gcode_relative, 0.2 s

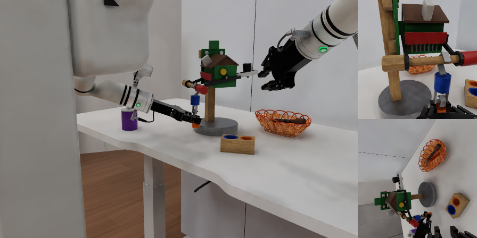R 264 -248 199, 35 78 -53, -22 -48 -85, 24. L 319 2 59, 76 -55 -35, -59 -81 -2, 21. Camera -362 -607 282, 69 68 -24, 70 -71 0

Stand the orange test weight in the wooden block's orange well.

T1 G91 G1 X0.0 Y0.0 Z0.0 A0.0 B0.0 C0.0 S24.6
T2 G91 G1 X-1.0 Y1.2 Z5.5 A0.0 B0.0 C0.0 S0.0
